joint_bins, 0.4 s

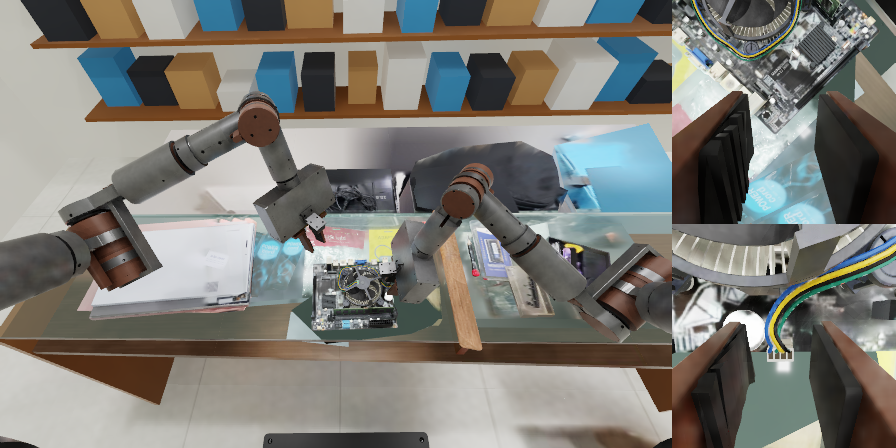R joints -58 77 58 -97 40 103 -38, 499 -115 29, 0 26 -97, 100 2 0, 25. L joints -142 -89 145 -81 -62 98 58, 548 59 135, -23 -24 -94, -72 69 0, 25. Torso joints 534. Base. Head 0 51. Camera 155 -1 683, 62 2 -78, -1 -100 -3

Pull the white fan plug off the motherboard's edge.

128 128 128 128 128 128 128 0 128 115 131 150 135 118 135 89 128 128 128 128 128 128
